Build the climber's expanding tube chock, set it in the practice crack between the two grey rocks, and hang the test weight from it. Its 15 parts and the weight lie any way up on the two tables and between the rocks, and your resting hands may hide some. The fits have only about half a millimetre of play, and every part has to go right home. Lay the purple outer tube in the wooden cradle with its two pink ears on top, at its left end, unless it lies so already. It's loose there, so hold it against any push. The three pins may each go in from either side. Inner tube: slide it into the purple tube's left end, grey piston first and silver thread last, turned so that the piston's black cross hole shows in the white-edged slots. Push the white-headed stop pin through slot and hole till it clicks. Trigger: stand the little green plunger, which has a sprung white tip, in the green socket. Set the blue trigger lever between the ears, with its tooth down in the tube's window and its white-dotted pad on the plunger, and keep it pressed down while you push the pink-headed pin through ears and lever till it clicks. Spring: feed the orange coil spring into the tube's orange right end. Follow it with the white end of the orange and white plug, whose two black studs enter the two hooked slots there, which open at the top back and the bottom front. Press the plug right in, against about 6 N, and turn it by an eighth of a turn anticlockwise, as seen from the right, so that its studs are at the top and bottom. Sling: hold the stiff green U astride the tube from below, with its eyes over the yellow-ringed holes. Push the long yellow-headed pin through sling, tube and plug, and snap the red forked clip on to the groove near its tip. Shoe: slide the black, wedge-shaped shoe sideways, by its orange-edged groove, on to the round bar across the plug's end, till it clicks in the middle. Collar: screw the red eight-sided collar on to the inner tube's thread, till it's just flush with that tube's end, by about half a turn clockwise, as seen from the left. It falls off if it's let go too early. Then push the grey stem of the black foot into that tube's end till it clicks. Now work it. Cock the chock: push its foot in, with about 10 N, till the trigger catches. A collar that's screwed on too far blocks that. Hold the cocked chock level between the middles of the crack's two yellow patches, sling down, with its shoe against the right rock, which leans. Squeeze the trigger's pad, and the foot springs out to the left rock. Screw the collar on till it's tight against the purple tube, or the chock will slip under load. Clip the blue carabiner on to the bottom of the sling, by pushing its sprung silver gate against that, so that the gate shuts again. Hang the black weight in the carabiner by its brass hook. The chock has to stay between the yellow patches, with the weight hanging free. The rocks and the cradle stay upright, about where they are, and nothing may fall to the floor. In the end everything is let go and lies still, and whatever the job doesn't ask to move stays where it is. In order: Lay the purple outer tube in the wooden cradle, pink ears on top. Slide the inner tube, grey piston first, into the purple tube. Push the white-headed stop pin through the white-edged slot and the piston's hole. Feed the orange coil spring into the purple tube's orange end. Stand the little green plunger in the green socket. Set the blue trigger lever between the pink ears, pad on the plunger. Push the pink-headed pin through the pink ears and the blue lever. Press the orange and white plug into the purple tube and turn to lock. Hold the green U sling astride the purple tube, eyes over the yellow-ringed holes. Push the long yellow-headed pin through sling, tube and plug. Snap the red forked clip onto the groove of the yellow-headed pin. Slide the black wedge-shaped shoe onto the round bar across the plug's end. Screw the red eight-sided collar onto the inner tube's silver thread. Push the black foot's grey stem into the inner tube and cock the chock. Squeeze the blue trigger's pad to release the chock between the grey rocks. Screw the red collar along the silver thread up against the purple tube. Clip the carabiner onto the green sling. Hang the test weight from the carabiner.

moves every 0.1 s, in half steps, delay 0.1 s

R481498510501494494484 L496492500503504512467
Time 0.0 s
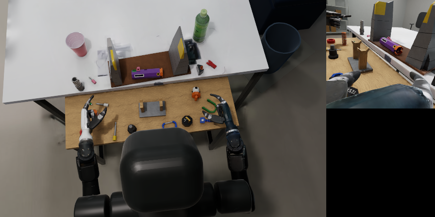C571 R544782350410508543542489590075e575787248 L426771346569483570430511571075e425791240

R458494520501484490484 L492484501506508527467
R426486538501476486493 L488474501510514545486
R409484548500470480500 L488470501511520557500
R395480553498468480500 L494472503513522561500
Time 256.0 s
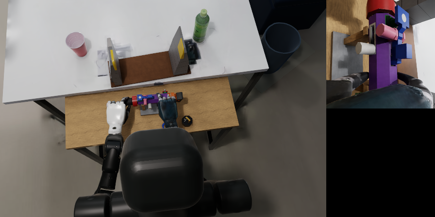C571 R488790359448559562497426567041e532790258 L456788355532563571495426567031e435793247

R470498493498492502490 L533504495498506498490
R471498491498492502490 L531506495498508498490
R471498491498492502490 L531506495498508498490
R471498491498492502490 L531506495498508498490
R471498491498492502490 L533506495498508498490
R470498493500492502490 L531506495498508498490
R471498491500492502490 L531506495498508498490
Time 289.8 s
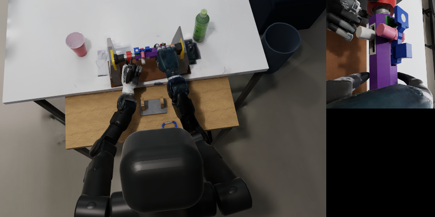C571 R487756400443561555490429570041e531771304 L460757395521413544481541589048e435773295

L494506499
L494506499
L494506501
L494506499
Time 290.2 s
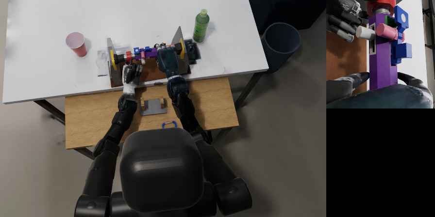C571 R487756400443561555490429570041e531771304 L460757395521412543481539590048e438773295

L494506499
L496504500
L496504500
L498504500
L498504500
hold
L500500502500500500530
L500496502500500500530
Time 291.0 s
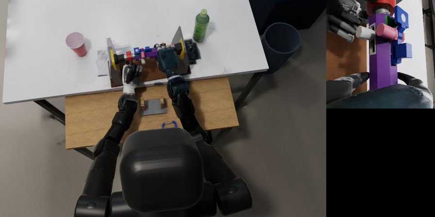C571 R487756400443561555490429570041e531771304 L460757395521412542481539590050e438773295

L502496502500500500518
L506486503502502498506e510500501
L508484503e510500501
L506486503
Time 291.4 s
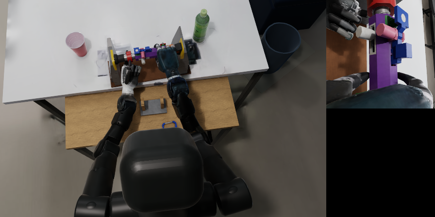C571 R487756399443561555490429570041e531771304 L458759395520413544479540589068e439773294

L510486501
L510486501
L508488501
L506492501
L504492500
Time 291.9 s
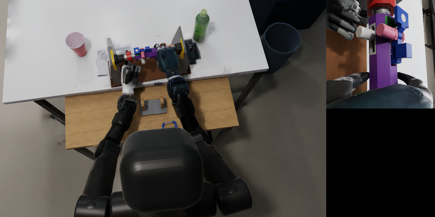C571 R487756399443561555490429570041e531771304 L458759395519412544479540589068e439773294

L504494500
hold
hold
hold
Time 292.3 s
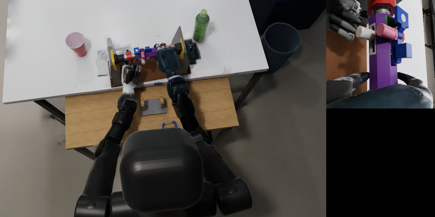C571 R487756399443561555490429570041e531771304 L459758395520412544480540589068e439773294

hold
L501512492497502510500
L503524484494504520500
L498528482481504512500
L494530481466500501500e480536450
L498510480462500495500e492534453
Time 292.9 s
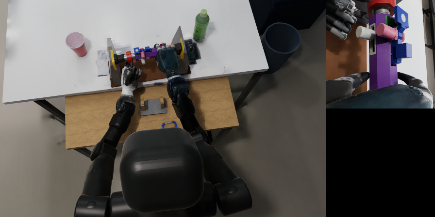C571 R487756399443561555490429570041e531771304 L460761393528419551479547586068e435775291

L491500483461496486500
L493490485463498489500
L499482490465500491500
L495480491465498491500
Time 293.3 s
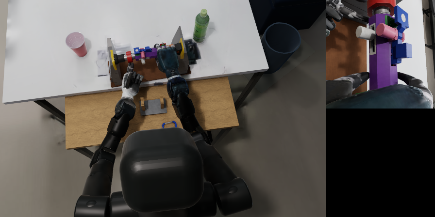C571 R487756400443561555490429570041e531771304 L461762390523436573482571568068e434779286

L497480494465498491500
L502476496465498489500
L504476498465500489500
L504474502465500491500e486458549
